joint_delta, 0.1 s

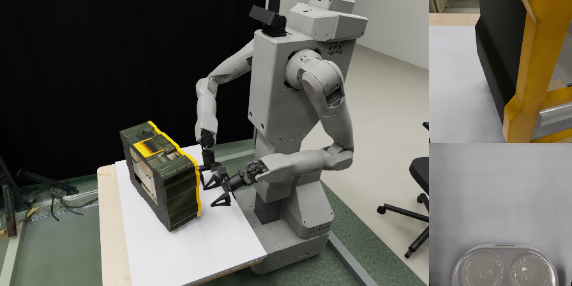R joints -40 -38 82 108 -19 -49 29, 374 47 21, 0 44 -90, 100 -1 0, 89. L joints -30 3 2 -125 5 26 0, 455 237 136, 94 -2 -35, -1 -100 3, 89. Camera 722 1029 969, -28 -78 -56, -94 34 0

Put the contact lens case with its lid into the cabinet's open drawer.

R489504517492483506482500 L499499497501498499498499
